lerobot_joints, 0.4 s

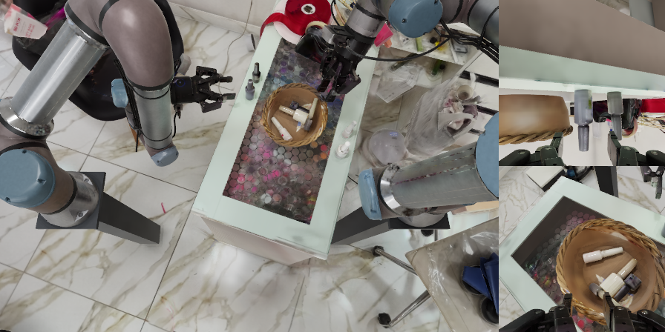R joints 98 -99 125 -93 -70 77, 251 -215 157, -40 28 -87, 89 34 -30, 37. L joints 33 -32 134 -270 -112 7, 322 39 68, 18 -97 -18, 98 17 3, 51. Camera -206 -8 897, 33 -1 -95, 0 -100 1
{"right_j1.pos": 98.0, "right_j2.pos": -98.8, "right_j3.pos": 124.6, "right_j4.pos": -93.2, "right_j5.pos": -69.8, "right_j6.pos": 77.5, "right_grip.pos": 42, "left_j1.pos": 32.9, "left_j2.pos": -32.0, "left_j3.pos": 134.0, "left_j4.pos": -270.3, "left_j5.pos": -112.0, "left_j6.pos": 6.7, "left_grip.pos": 59}

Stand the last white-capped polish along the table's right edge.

{"right_j1.pos": 108.3, "right_j2.pos": -92.9, "right_j3.pos": 118.6, "right_j4.pos": -95.8, "right_j5.pos": -73.6, "right_j6.pos": 25.6, "right_grip.pos": 42, "left_j1.pos": 34.7, "left_j2.pos": -34.7, "left_j3.pos": 137.7, "left_j4.pos": -271.3, "left_j5.pos": -113.8, "left_j6.pos": 7.3, "left_grip.pos": 58}
